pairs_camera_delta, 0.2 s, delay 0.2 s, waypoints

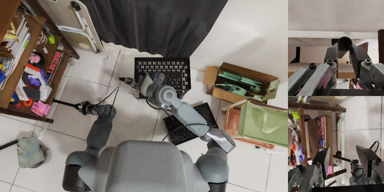R -113 -84 1112, -72 -27 64, 56 32 77, 44. L -459 68 1389, -83 -10 55, -24 95 -20, 17. Camera 1445, 0 -22 -98

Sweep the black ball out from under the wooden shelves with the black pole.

R: position x=+1 y=+0 z=+0 rotation rx=+0.0 ry=+0.0 rz=+0.1 grip=+1 | L: position x=+17 y=+4 z=-1 rotation rx=+0.6 ry=-3.8 rz=+4.1 grip=-17
